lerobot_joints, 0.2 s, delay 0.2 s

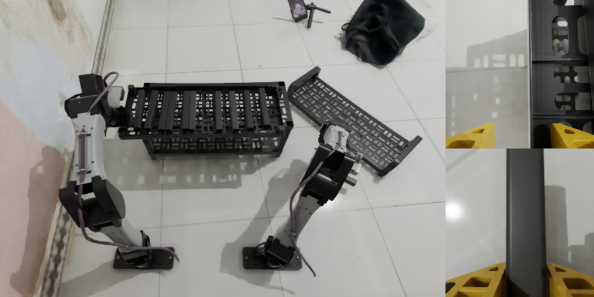R joints -30 123 94 -64 32 92, 303 -491 52, -29 -43 -85, -85 52 3, 22. L joints 14 98 102 -63 7 11, 413 302 246, 52 1 -85, 3 -100 0, 35. Camera -117 -35 940, 51 -1 -86, 0 -100 2
{"right_j1.pos": -29.8, "right_j2.pos": 122.9, "right_j3.pos": 94.0, "right_j4.pos": -63.7, "right_j5.pos": 31.8, "right_j6.pos": 92.2, "right_grip.pos": 24, "left_j1.pos": 14.3, "left_j2.pos": 98.0, "left_j3.pos": 101.8, "left_j4.pos": -62.9, "left_j5.pos": 7.1, "left_j6.pos": 10.6, "left_grip.pos": 37}

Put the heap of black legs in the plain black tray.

{"right_j1.pos": -21.2, "right_j2.pos": 103.5, "right_j3.pos": 84.0, "right_j4.pos": -63.4, "right_j5.pos": 37.2, "right_j6.pos": 82.5, "right_grip.pos": 20, "left_j1.pos": 14.3, "left_j2.pos": 98.0, "left_j3.pos": 101.8, "left_j4.pos": -62.9, "left_j5.pos": 7.1, "left_j6.pos": 10.6, "left_grip.pos": 36}
